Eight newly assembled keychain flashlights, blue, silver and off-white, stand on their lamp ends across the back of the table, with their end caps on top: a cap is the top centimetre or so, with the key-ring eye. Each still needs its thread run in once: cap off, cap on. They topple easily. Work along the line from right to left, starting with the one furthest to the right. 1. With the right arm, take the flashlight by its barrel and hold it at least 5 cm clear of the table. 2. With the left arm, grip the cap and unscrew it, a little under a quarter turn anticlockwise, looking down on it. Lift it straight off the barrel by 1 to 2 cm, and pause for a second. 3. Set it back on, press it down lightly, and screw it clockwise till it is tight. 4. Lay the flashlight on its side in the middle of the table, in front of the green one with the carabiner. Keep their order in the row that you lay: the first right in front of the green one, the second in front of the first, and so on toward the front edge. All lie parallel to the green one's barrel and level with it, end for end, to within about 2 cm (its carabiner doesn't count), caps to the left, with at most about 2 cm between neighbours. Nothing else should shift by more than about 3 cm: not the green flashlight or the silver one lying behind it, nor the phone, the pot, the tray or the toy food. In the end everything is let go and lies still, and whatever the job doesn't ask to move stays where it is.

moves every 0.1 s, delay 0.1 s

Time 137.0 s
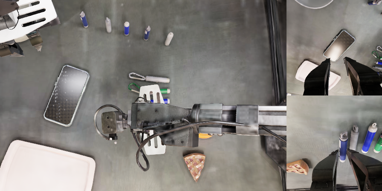C580 R525673261532595502492501600012 L454630292498600500592502538025

R502511495
R503509495
R504508495
R503506495
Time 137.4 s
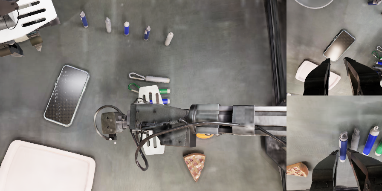C580 R525675261532595502492501600012 L454630292498600500592502538025

R504506495
R504506495
R504506495500499497490
R503505496
R502503497
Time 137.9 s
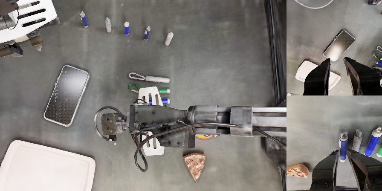C580 R525676260533594502492501600012 L454630292498600500592502538025

R502501500
hold
hold
hold
R500501500500500500514
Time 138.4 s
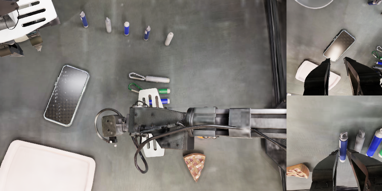C580 R526676259534594502491501600012 L454630292498600500592502538025

R500501500500500500507
R500491500500500506500
R499480500500501512500
R497473502501501519500
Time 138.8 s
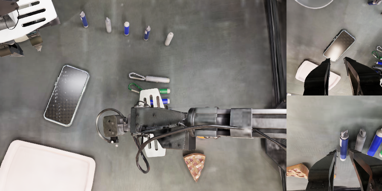C580 R526676259532595502491501600019 L454630292498600500592502538025

R496473503501502523500
R498477507501504524500
R499479510501505524500
R500482516501507524500
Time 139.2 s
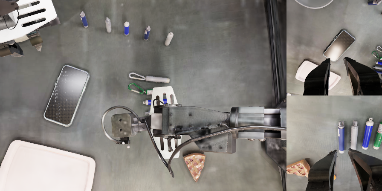C580 R526668259507600503492497600019 L454630292498600500592502538025

R501485519501508524500
R503490523501509523500
R503494524501510523500
R504496526502510522500
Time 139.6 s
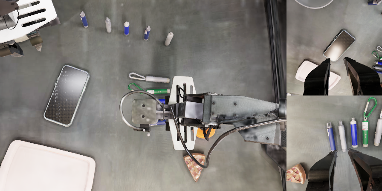C580 R527664265481598505501496600019 L454630292498600500592502538025

R504498527503511522500
R505499528503511522500
R505499528503511522500
R506500529504511521500
